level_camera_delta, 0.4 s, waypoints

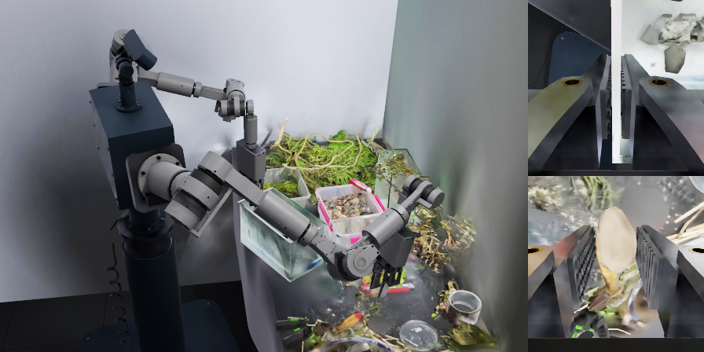R 311 1208 1231, -16 98 -11, 49 -1 -87, 26. L -39 1168 1576, 0 100 0, 62 0 -78, 5. Camera 1315, 0 56 83, 100 0 0

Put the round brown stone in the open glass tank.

R407430590500492501474 L500500500500500500495
